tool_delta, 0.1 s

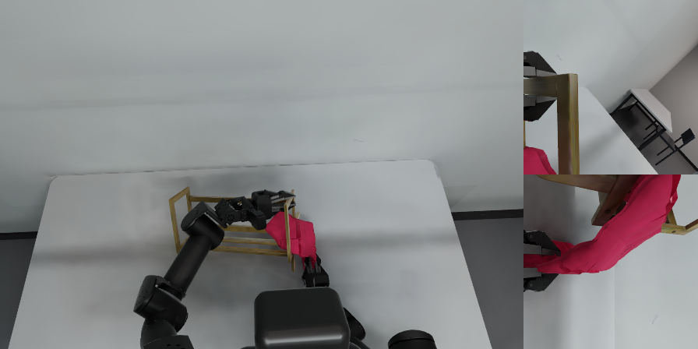R 160 1303 352, -6 23 97, 100 0 6, 13. L 76 1084 479, 94 21 28, 5 70 -71, 20. Camera 1348, -1 88 47, 100 1 0

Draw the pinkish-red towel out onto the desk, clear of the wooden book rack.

R510533491493498501487 L500500500500500500480
